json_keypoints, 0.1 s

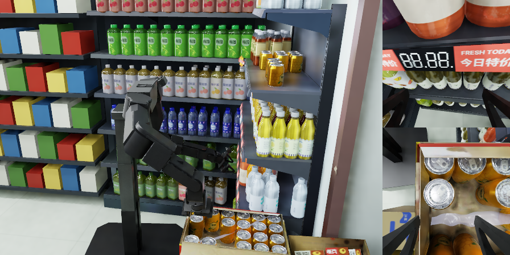R 401 -492 -487, 6 48 -88, 99 -13 0, 75. L 616 276 -644, 86 9 -51, 0 -98 -18, 99. Base. Camera 402 -1657 324, -3 94 -34, 100 3 0
{"right": {"points": [393.2, -548.9, -382.1, 353.9, -485.2, -487.2, 447.8, -498.0, -487.3]}, "left": {"points": [512.9, 264.7, -582.9, 615.7, 217.1, -654.4, 615.5, 334.6, -633.4]}, "base": [0.0, 0.0, 0.000]}

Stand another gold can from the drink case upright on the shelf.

{"right": {"points": [397.6, -549.4, -383.0, 359.5, -486.5, -488.9, 453.2, -498.4, -487.7]}, "left": {"points": [512.8, 264.5, -583.1, 615.8, 217.1, -654.5, 615.4, 334.5, -633.4]}}
